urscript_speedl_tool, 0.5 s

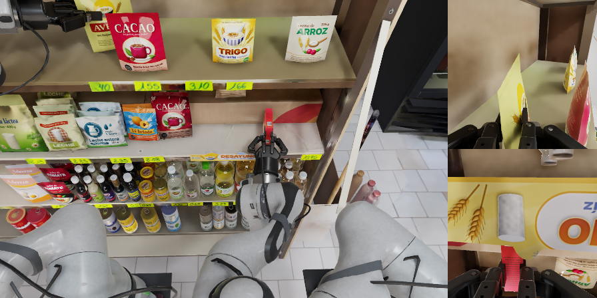R 152 808 695, 10 -20 97, -99 -1 10, 18. L -325 422 755, 89 23 40, 41 0 -91, 22. Camera 872, 0 80 61, 100 0 0

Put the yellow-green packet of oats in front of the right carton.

speedl(in_tool([-0.002, -0.001, -0.004, 0.00, 0.00, 0.00]), a=5) # right
rq_move(128) # right
speedl(in_tool([-0.017, 0.001, -0.090, -0.01, -0.01, -0.01]), a=5) # left
rq_move(254) # left
